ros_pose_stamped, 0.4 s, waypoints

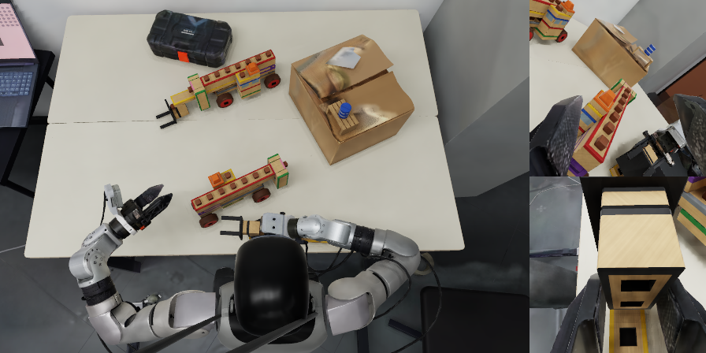R 195 36 60, 6 86 -50, 100 -7 1, 31. L 257 238 217, 66 -75 -1, -54 -49 69, 66. Camera 14 3 1034, 32 0 -95, -2 -100 -1
right_pose: {position: {x: 0.1946, y: 0.0357, z: 0.0602}, orientation: {x: -0.632, y: -0.593, z: -0.368, w: 0.337}}
right_gripper: {position: 0.0312}
left_pose: {position: {x: 0.2573, y: 0.2381, z: 0.2166}, orientation: {x: 0.711, y: -0.032, z: 0.489, w: 0.504}}
left_gripper: {position: 0.0656}

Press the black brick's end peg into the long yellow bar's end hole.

right_pose: {position: {x: 0.1943, y: 0.0345, z: 0.0535}, orientation: {x: -0.632, y: -0.593, z: -0.367, w: 0.337}}
right_gripper: {position: 0.0000}
left_pose: {position: {x: 0.2571, y: 0.2381, z: 0.2165}, orientation: {x: 0.711, y: -0.032, z: 0.489, w: 0.505}}
left_gripper: {position: 0.0671}
